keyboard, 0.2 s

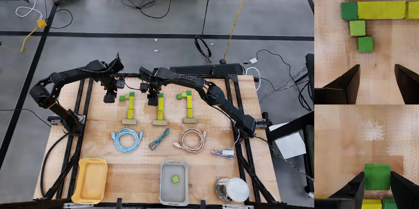R -29 997 502, -24 97 1, 1 -1 100, 27. L -226 945 492, 14 99 -2, -1 -1 -100, 37. Camera 1043, 1 91 41, 100 -1 0

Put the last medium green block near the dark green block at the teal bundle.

R> f5 s1 x14 L> x1
